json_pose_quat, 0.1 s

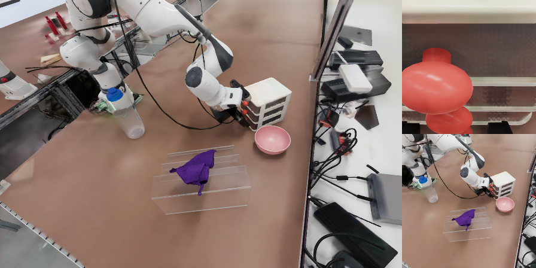R 709 42 28, 39 42 -82, 73 -68 0, 49. Camera 832 -552 638, -34 56 -75, 91 39 -12
{"arm": {"position": [0.709, 0.042, 0.028], "rotation": [0.120, -0.876, -0.380, -0.272], "gripper": 0.049}}

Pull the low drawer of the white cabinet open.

{"arm": {"position": [0.708, 0.040, 0.027], "rotation": [0.119, -0.877, -0.378, -0.270]}}
